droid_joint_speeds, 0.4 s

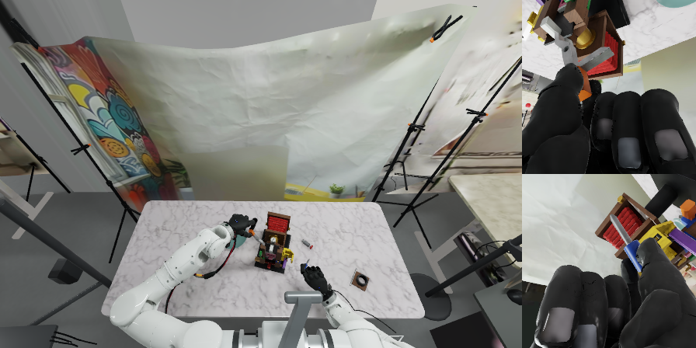R joints -102 -39 48 -96 -82 35 -54, 372 -161 156, 65 59 -48, -43 -25 -87, 12, tips 25 -142 204, 33 -147 186, 12 -122 113, 25 -126 115, 25 -115 98. L joints 30 -24 -32 -120 8 11 -29, 455 99 357, -15 -58 -80, 98 -21 -3, 14, tips -8 155 186, 2 165 190, -9 130 109, -4 127 98, 8 126 85. Camera -88 66 1320, 69 -1 -73, -1 -100 1

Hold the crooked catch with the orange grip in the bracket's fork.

[0.11, -0.14, -0.05, 0.15, -0.09, -0.05, -0.33, 1.00, 0.000, 0.000, 0.000, 0.000, 0.000, 0.000, 0.000, 0.000, 0.000, 0.000, 0.000, 0.000, 0.000, 0.000, 0.000, -0.23, -0.40, 0.10, 0.09, 0.13, -0.01, -0.34, 1.00, 0.000, 0.000, 0.000, 0.000, 0.000, 0.000, 0.000, 0.000, 0.000, 0.000, 0.000, 0.000, 0.000, 0.000, 0.000]
